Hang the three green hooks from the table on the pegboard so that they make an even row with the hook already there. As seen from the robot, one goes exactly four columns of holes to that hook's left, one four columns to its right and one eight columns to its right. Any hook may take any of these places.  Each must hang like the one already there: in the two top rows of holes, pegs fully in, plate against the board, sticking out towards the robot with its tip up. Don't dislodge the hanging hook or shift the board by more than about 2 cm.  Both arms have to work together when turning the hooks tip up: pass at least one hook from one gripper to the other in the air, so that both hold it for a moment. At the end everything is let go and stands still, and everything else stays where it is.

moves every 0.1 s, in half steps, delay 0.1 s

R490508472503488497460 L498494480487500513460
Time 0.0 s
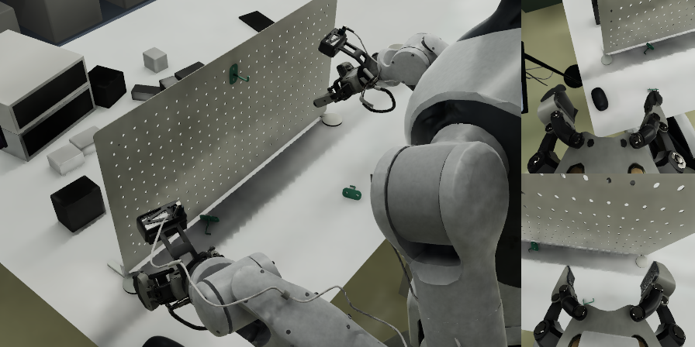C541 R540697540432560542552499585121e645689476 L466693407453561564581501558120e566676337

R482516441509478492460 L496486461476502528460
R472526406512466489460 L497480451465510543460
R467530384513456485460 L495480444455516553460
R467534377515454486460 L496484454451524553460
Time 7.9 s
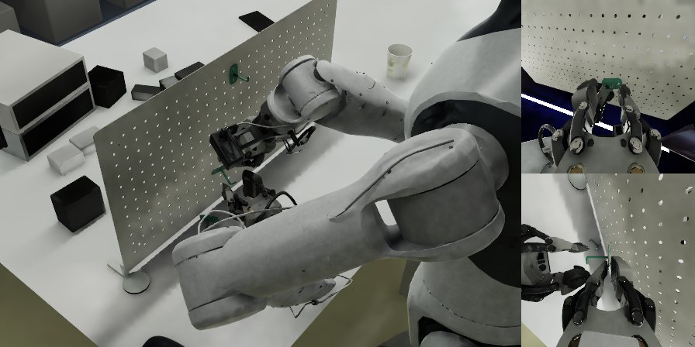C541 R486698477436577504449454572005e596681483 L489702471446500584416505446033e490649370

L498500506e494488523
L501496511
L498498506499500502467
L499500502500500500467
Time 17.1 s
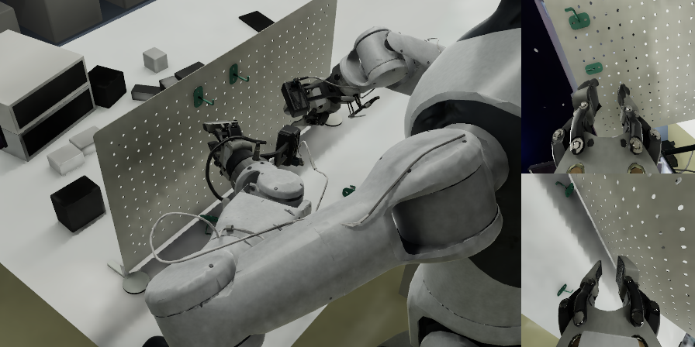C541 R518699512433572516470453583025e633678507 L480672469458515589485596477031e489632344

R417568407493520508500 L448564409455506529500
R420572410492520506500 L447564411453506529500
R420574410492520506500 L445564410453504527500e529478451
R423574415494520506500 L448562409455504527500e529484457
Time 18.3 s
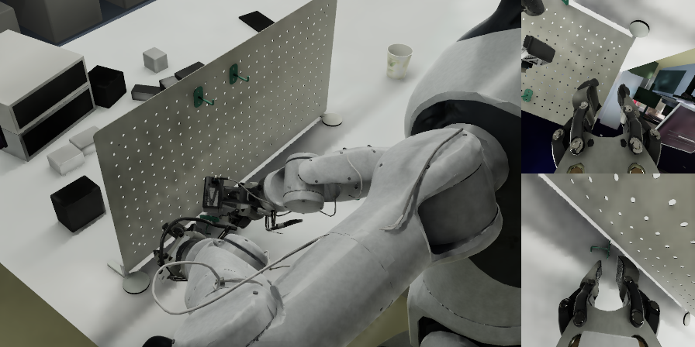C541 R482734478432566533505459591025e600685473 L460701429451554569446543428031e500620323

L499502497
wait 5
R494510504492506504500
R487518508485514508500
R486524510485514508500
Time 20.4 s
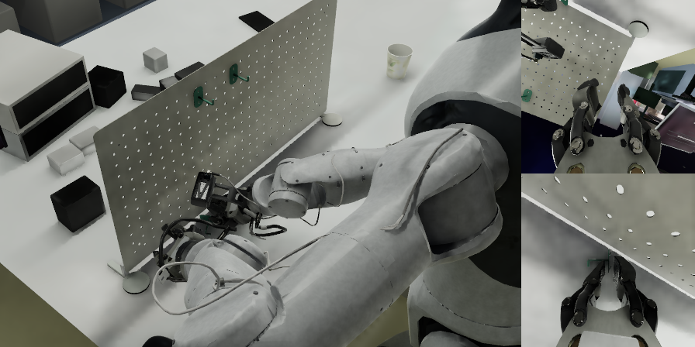C541 R476741482431565532519474595010e594682471 L460701429451554568446543428031e500620323

R503502499501498498495
R501502498501498498495
R500500500500500500495
hold
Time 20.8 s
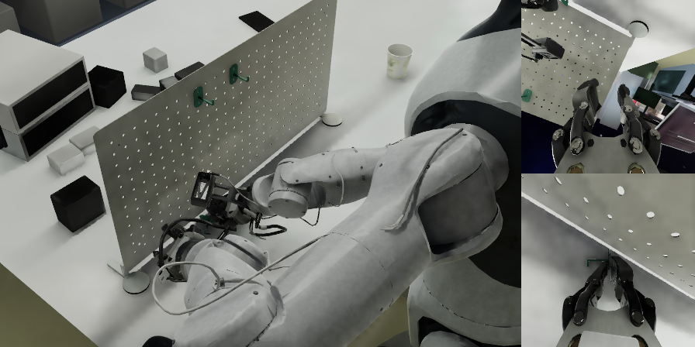C541 R476741482431565532519474595005e595682472 L460701429451554568446543428031e499620324

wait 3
R513482494501498498496 L521502520502504507500
R523464489501496498495 L543502542506510515500
R539424496504474495496 L578504570508516520500
R554394509508456490496 L594504579510518522500
R559378538510444489496 L606504588510520520500
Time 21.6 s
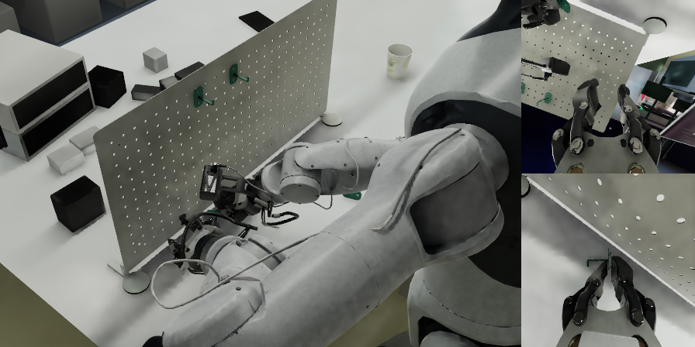C541 R483731480431569524505472596005e601684478 L469701438449545573436538433031e496626329

R556378548511436487496 L602504586510518522500
R552390559512446489496 L601502588510518522500
R546402551511454491496 L598504587508518520500
R533434534508466494496 L593504590509516518500e485556602
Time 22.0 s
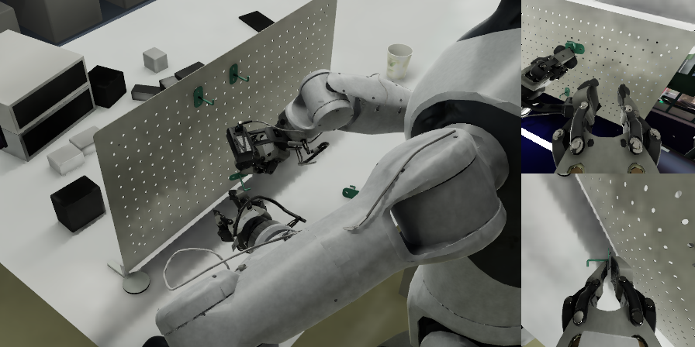C541 R495710487434576498462469587005e610681498 L488702455452531582423530444031e491638344

R520452528507480498496 L587502592509514518500e490552613
R511478512503492499496 L569502592507514517500
R502490507 L548502585506510513500
L521504564504506508500
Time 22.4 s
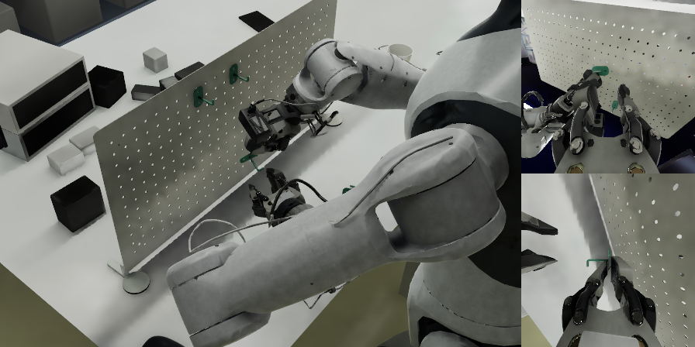C541 R499702491437577492450467580005e611677505 L504703475457521588414521453031e490648365

Re499490515 L506502546e495494559
Re499490515 L497500522e491486539
L500492513
L501496503
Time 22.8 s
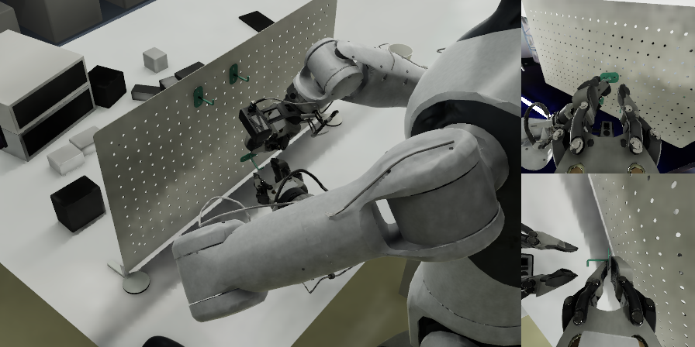C541 R499702492437577492450467580005e611676506 L505704480458520588414521454031e490649373

L501496503
L501496503
L501496503
L501496503
hold
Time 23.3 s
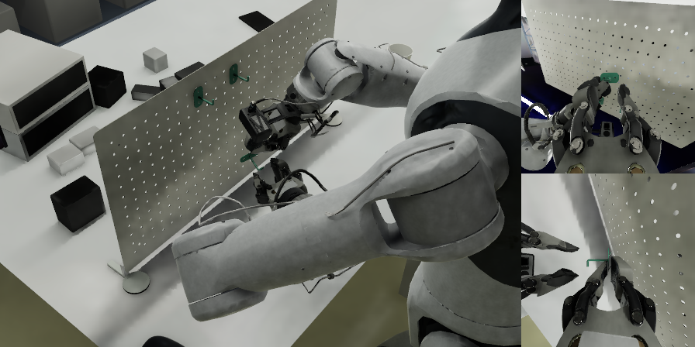C541 R499702492437577492450467580005e611676506 L505703480458520589414521454031e490649373

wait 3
L497502508497502501500
L495504515496504501500
L491506516496504501500
L492504510e487472532
L493504508497502501500e488470536
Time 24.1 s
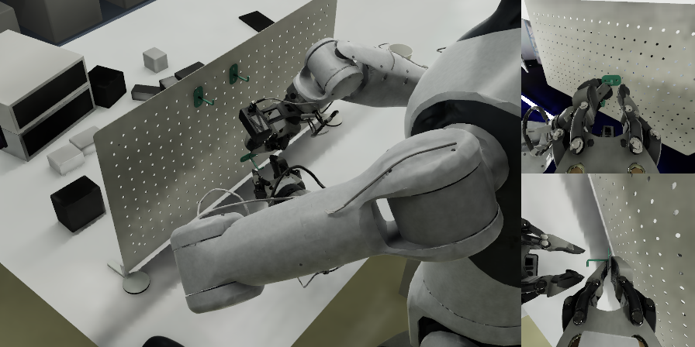C541 R499702492437577492450467580005e612676507 L504704483460522589413520456031e489647375

L496500511
L491502510
L493506508496500499500
L493506508e497484522
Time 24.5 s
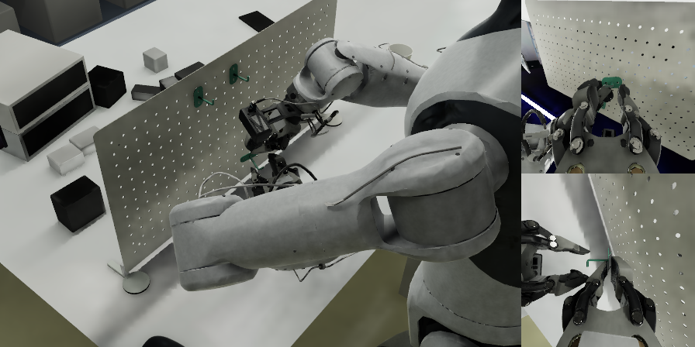C541 R499702492437577492450467580005e612676507 L503705485461523589412519457031e488644380

L493502508e496484524
L496500505501502503469
L497500501499500502469
L498502499499500502482
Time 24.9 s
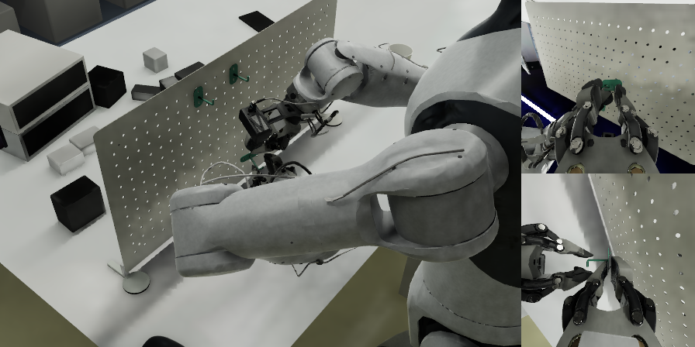C541 R499702492437577492450467580005e612676507 L503705486461523589412519457013e487642383

L498500499500500500488
L498502499500500500488
L498502499500500500488
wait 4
R500500500500498500522
R500500500500498500522
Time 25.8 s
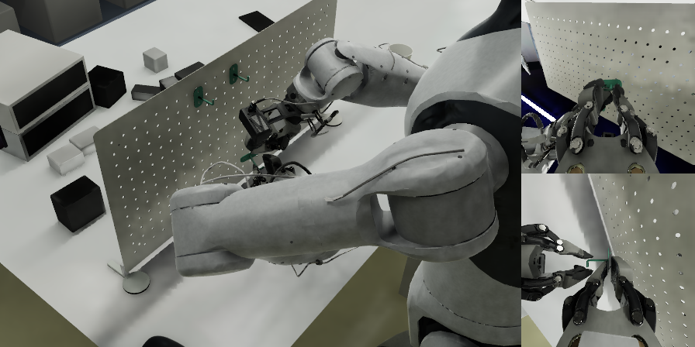C541 R499702492437577492450467580009e612676507 L503705486461523589412519457013e487642383

R500500500500500500517
hold
hold
hold
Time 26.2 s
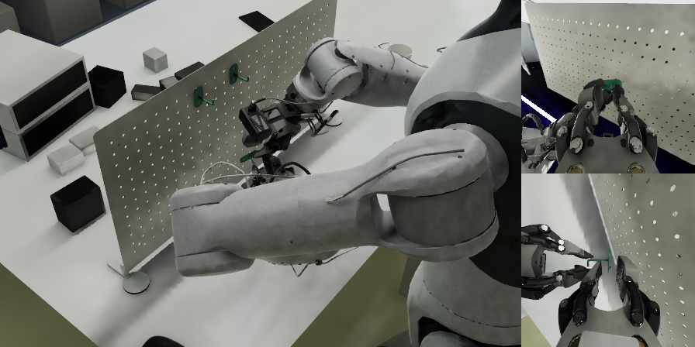C541 R499702492437577492450467580026e613676507 L503705486461523589412519457013e487642382

hold
R512492508
R524484516
R561480537493512496500 L513482475504498493490
R594482552485522493500 L525466451507498485490
R608508555478536491500e601490527 L531438470522496459490
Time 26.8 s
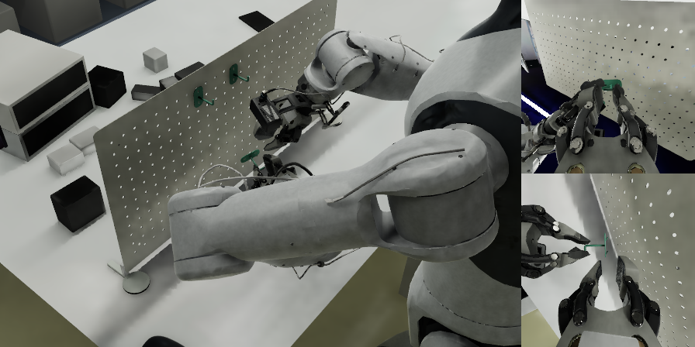C541 R507699496438578492453471584026e619676509 L504703483461522589413523457013e487641380

R611534545470546488500e608488517 L529412501536494436490
R613556529467550485500 L524400542542492430490
R609564519465552484500 L521406564540492429490
R608572504461554483500 L526410587542494432490
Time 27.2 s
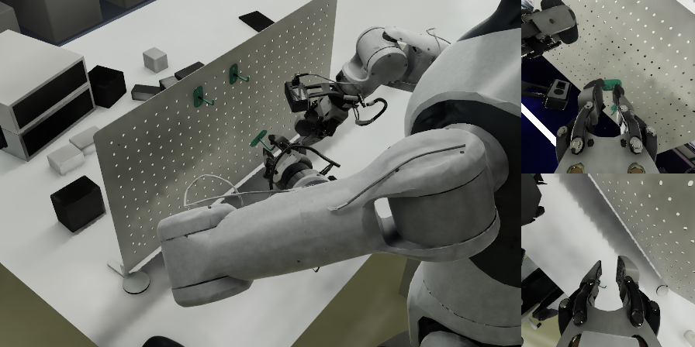C541 R529705504442582495483494598026e639674511 L509687485466517592435567464013e486642373

R608576500461556483500e598484478 L529414598541494434490
R607578489461554483500e595478474 L527422608538494437490
R609578488464552482500 L524426611535494440490
R593570480467546485500 L518442605529494451490
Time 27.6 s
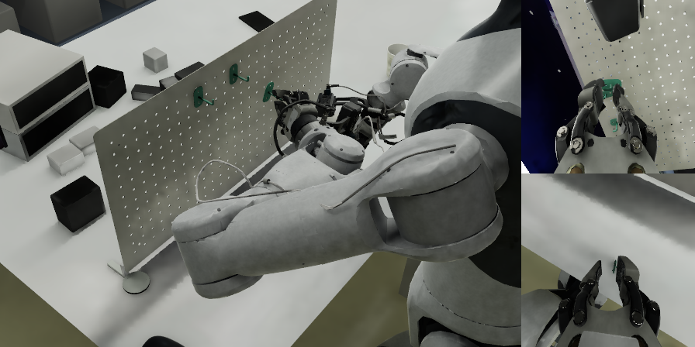C541 R550720503449586493524522595026e657673505 L514670505468507594477596485013e490648383

R578566480473540487500 L511454594523494461490e544538565
R547550484482524492500 L497474566514496477490e532526542
R525540487491512495500 L488486542506498487490
R508520496496506499500 L489498520
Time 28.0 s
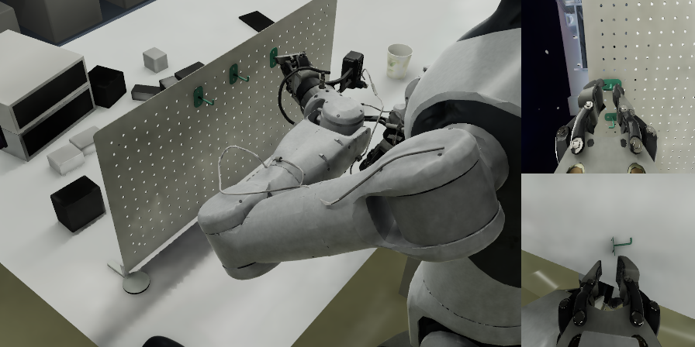C541 R563731500454588490547534582026e668671497 L515662521466502594501600499013e497654394

R503508497 L497496508
hold
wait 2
R496510501506494500500 L498496506505500504490
R491522501510486501500 L496494511508498507490
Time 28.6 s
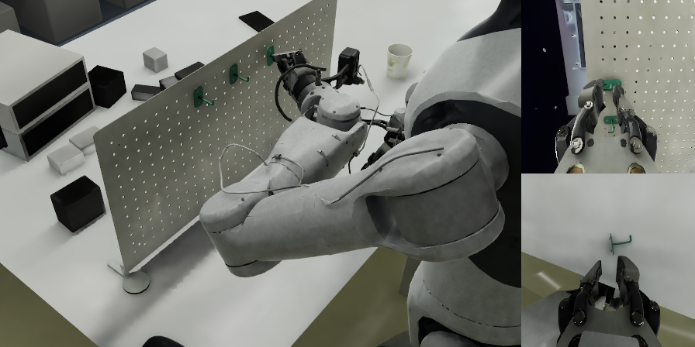C541 R563734499454589491547533582026e668672496 L514661523465500594502600501013e498654396

R488526498509484503500 L494500511504498506490
R490526499508488501500 L496502507
R492518497506492500500 L494500504
R492514497504494501500 L497500503
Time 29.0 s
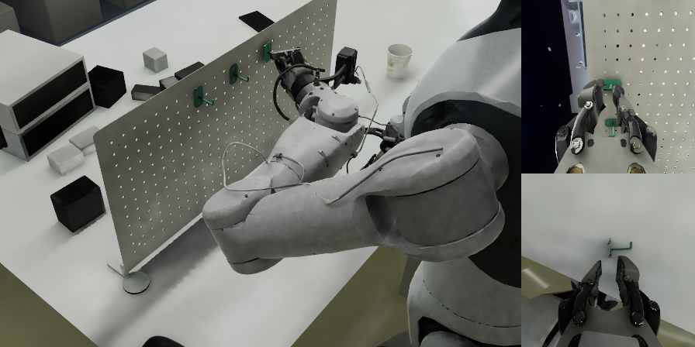C541 R562738499454589492540529587026e666673497 L513662524465497593499600502013e499655397

R494512500 L497500503
R494512498502498501500
R494510498 L499498504
R494510498 L499498504
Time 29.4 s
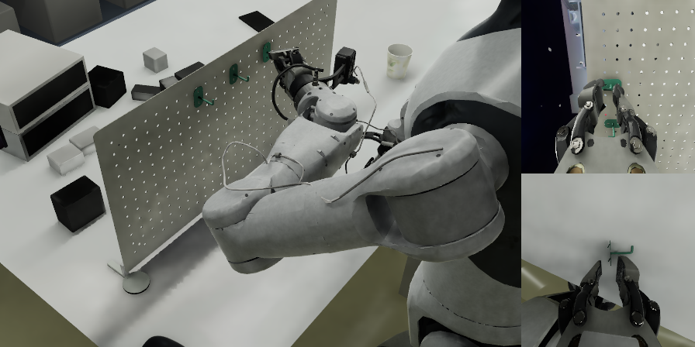C541 R561741499454588492538527588026e665673496 L512662525465497594499600502013e499654397

R494508500502498501500 L496500505
R496504499 L494500504
L494500504
L497500503
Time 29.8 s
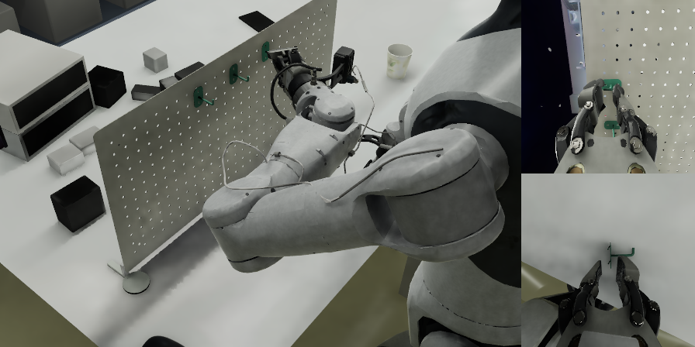C541 R560742499454588493537527589026e665674496 L512662526465497594499600502013e499654397

hold
L496500501
L496500501
L496500501
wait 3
R498500499500500500474 L494500500
R500500500500500500474 L491500501
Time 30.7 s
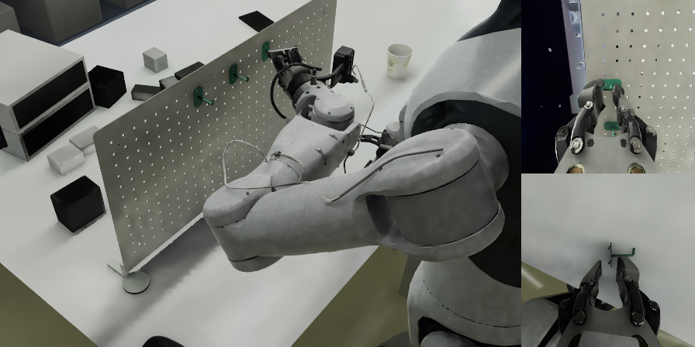C541 R560742499454588493537527589020e665674496 L512662526465497594499600503013e499654398

R500500500498500499486 L493502502
L494504500
L496508499
L496512499
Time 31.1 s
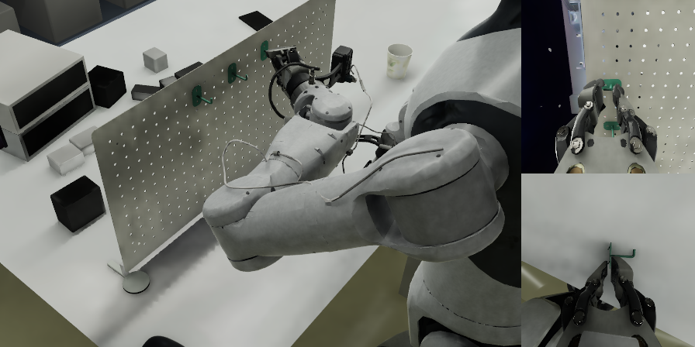C541 R560742499454588492537527589005e664674496 L511662527465497594499600503013e499654398

L499512497
L501510496
L503506497
L501506498
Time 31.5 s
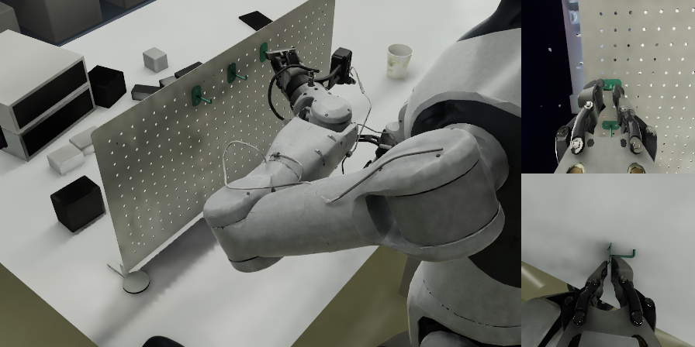C541 R560742499454588492537527589005e665674497 L511663526465497594499600503013e499654397

L501504498
L501504498
L501504498
L501504498
L501504498
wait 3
R507484504504498501496 L500502500497498501520
R513466506508496501496 L500502500497498501520
R534440537528488505496 L500502500500500500516
R553422564547480509496 L504498501
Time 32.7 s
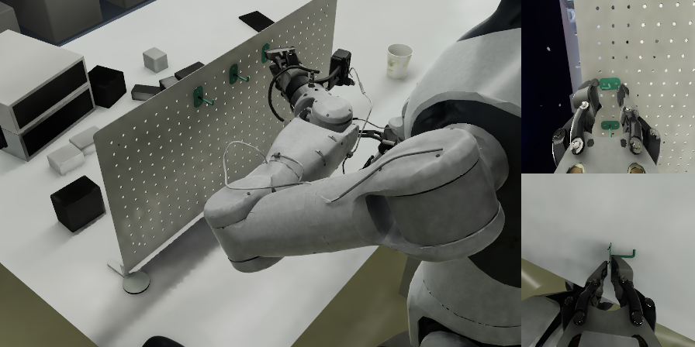C541 R562737501453588496535523591005e668670498 L510664526464498593499600502030e499655397

R560424574558472509496 L516500490501502498500
R556436567561466507496 L528500480502500494500
R547448562561464507496 L547514459510500463500
R539454553559462505496 L558528445518500434500
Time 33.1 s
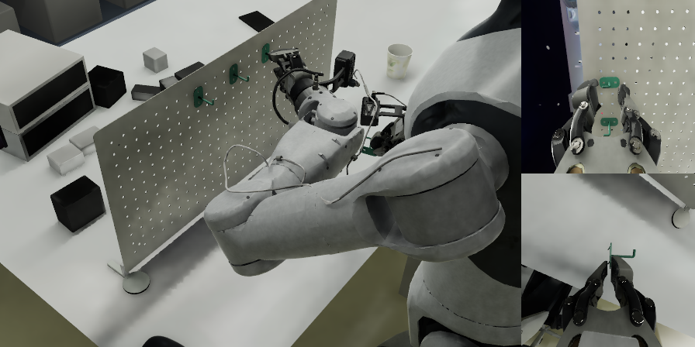C541 R571722518444580522516484597005e680650507 L514664523464498593505600504032e500657396

R530462544559460501496e525424508 L548538451518496422500
R518464540559460499496e526458485 L534538461518494420500
R504468533559464499496 L526534471516488421500e559562467
R491472527560466497496 L523534474511482423500e567558476
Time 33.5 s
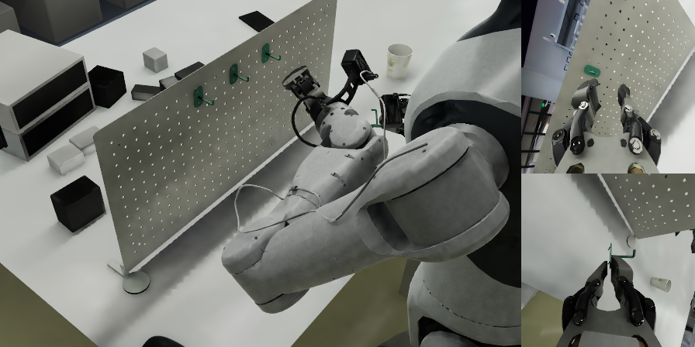C541 R575712530433562540488437577005e683634511 L522673513461509591560577519032e509669388

R471474511563466495496 L524528478506476424500
R460480501563470495496 L521526482500474429500
R435482485565472496496 L521520488495474431500
R416478481566480503496 L518520489493474432500
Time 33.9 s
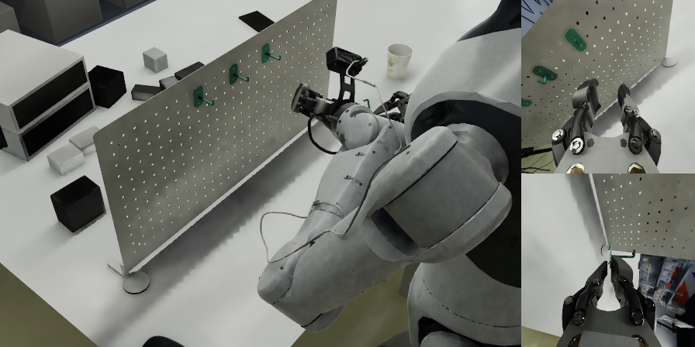C541 R569707532425544549471411536005e678640512 L526681509454532583586538533032e522677388

R387476460566482509496 L518516491490476434500
R378484449562486510496 L518520491485476436500e570516531
R389492446545490511496 L515518494483478437500e570510538
R406496452532492511496 L516524497482480435500
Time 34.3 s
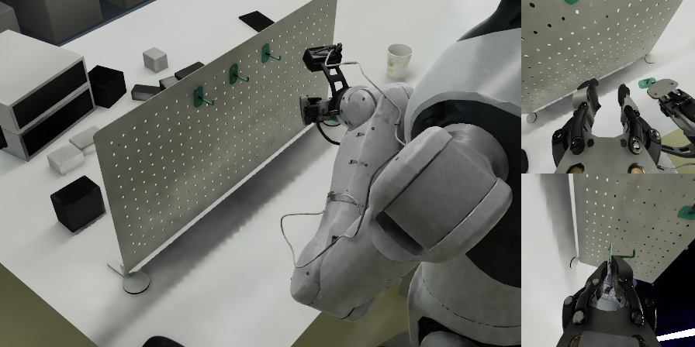C541 R549704525418519554474404494005e673664500 L529685507461557573589505545032e532680393

R434500463523494508496 L509524503485482444500
R456502475513496504496e453522516 L508522507486486453500
R479500487506498502496e468500534 L503526509490492467500
R490496492 L497522516496496482500
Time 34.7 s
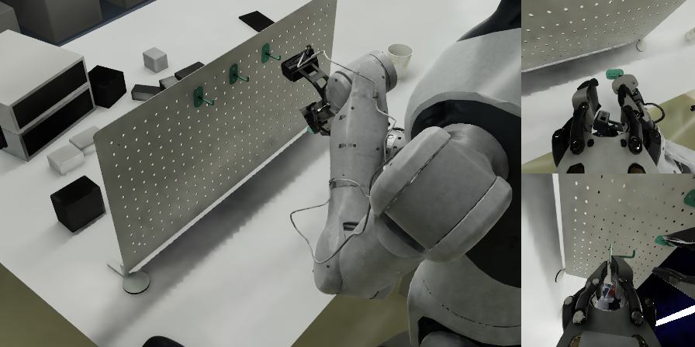C541 R537704519416508554478405480005e663675497 L532691507479576561581478555032e539679400

R497498497 L496512511498498493500
L499502504
L499496502
L499496502
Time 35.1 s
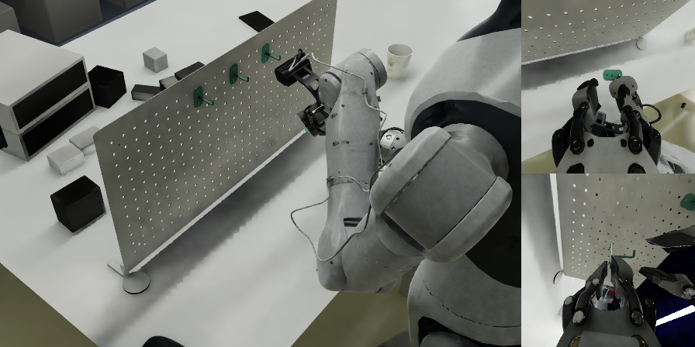C541 R537703519416507554479405479005e661674499 L532693508482578560579475556032e541679401

L499496502
L499496502
L499496502
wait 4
L497506509
L495510515501498498500
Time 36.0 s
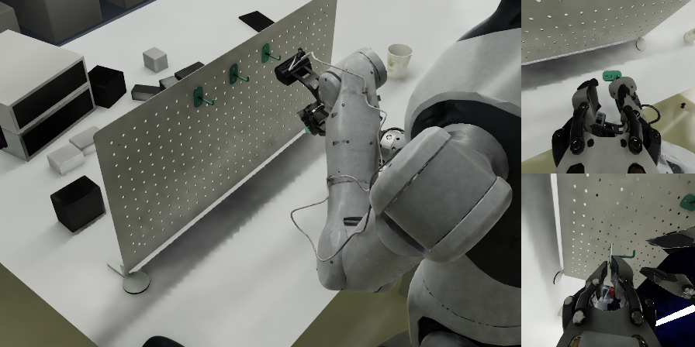C541 R537703519416507553479405479005e661674499 L532693509482578560579475556032e541679402

L495512515
L497508509
L497506508e480494502
L497508509e478494501
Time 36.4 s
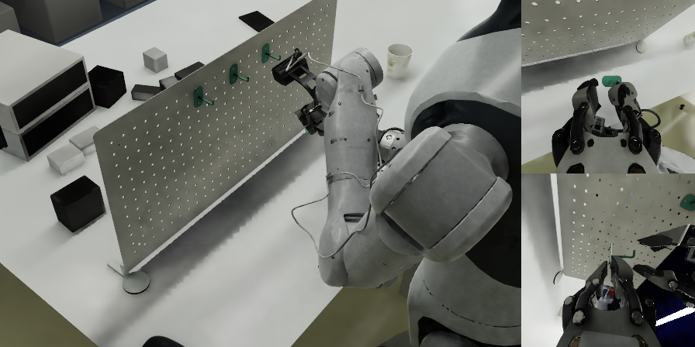C541 R537703519416507553479405479005e661674500 L531695512483578560578474557032e541678403

L493510508
L497510508
L501508504
L501506503
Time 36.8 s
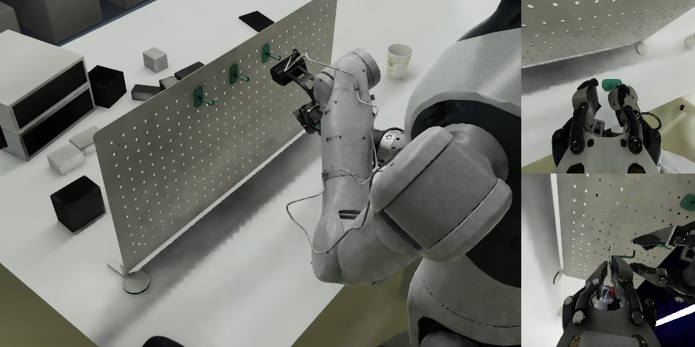C541 R537703519416507553479405479005e661674500 L530696513482578560578474557032e539677404

L501506503
L501506503501500498468e488498498
L502504501501500498468e488498498
L496502499499500502481
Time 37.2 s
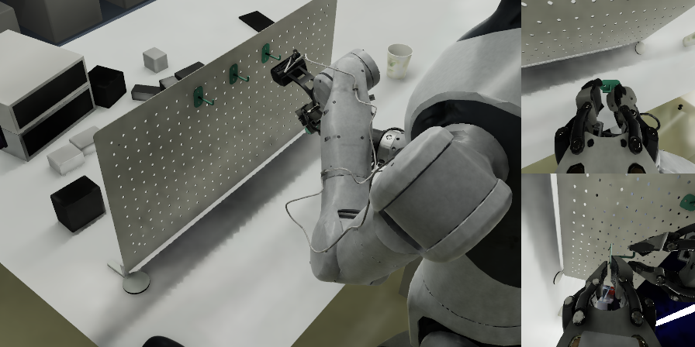C541 R537704519416507553479405479005e661674500 L531697514483578560578473557017e538677404

L500500500499500502487
L500502500500500500487
L500502500500500500487
hold
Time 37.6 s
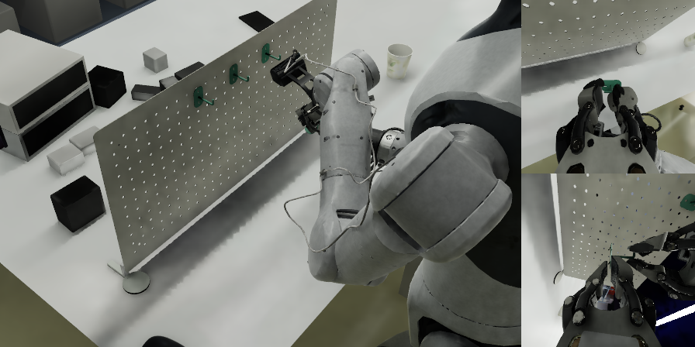C541 R537704519416507553478405479005e661674500 L530697514482578560578473557014e537677404

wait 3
R500500500500500500522
R500500500500500500522
R500500500500500500516
hold
hold
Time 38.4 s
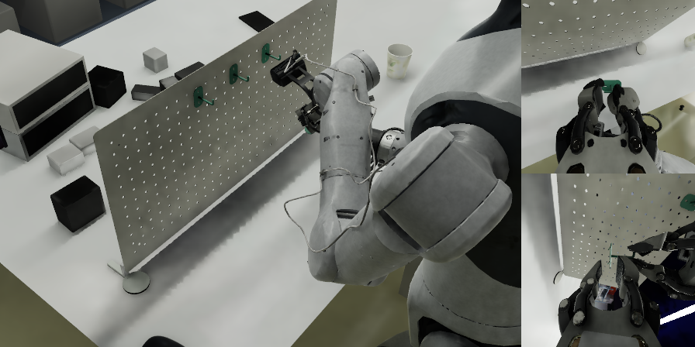C541 R537704519416507553479405479025e662674500 L530697514482578560578474557014e537677404

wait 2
R516500490
R531498483
R559500482 L502480507499508516490
R579498484e539446536 L502458513498514531490
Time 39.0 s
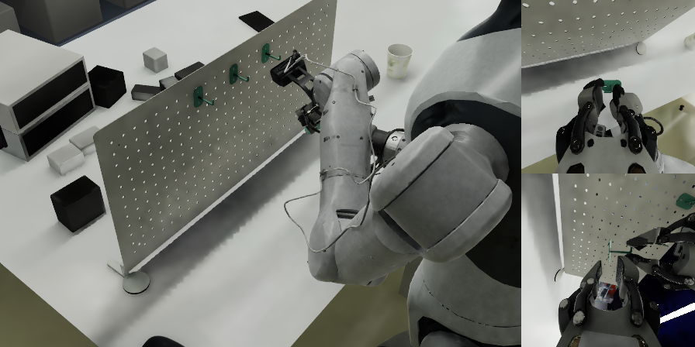C541 R542702516416506553479404479025e665671501 L530696514480578560580477556014e536676405

R565502488e527450540 L506448525498522550490
R542502489 L509450530498528565490
R518498496 L513456532496532570490
R509502499 L510458533496530570490
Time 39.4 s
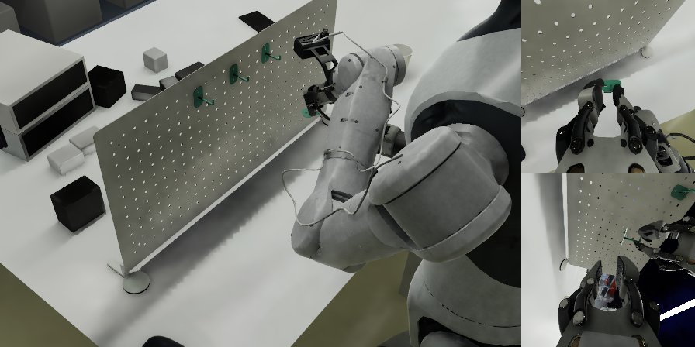C541 R552702515416507553479405479025e669664505 L531687519463568563590509543014e531671410

L510460533496530568490
Re490494518 L512460533496530568490
Re487494521 L510458535496530568490
L509460537496530570490
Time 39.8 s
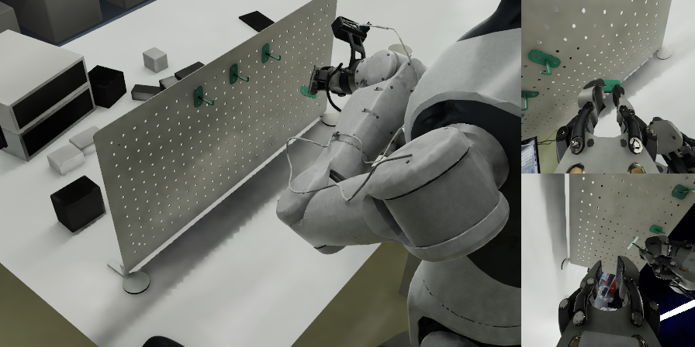C541 R552703514416507553478405479025e669663507 L533678526448545572579558520014e525664416

L506458538496530570490
L509460537496530568490
L504456539496530568490
Re488494517 L499458540496528570490e478470510
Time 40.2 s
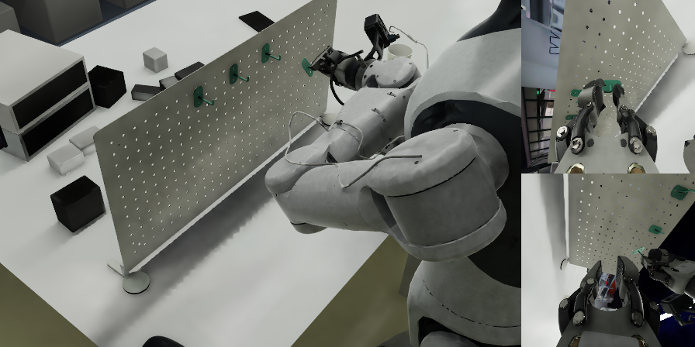C541 R552703514416507553479405479025e668663508 L534670533448524582549587506014e521658419

Re485494518 L493460542498524563490e480474508
L489470539496522551490
L480476534497514535490
L476484528499506521490
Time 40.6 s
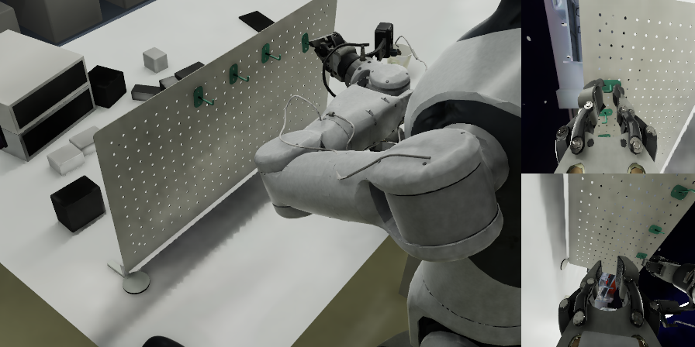C541 R552703514416507553479405479025e667662510 L533663541457506590511599498014e516652421

L487492515501502511490
L498496506
L506498502
L504498501
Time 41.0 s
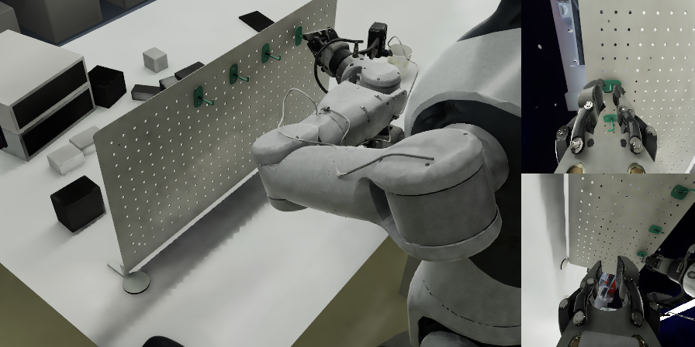C541 R552703514416507553479405479025e667662510 L531662544458503591504600498014e515649422

hold
hold
L501498504503500503490
L497496509506500506490
L493500508
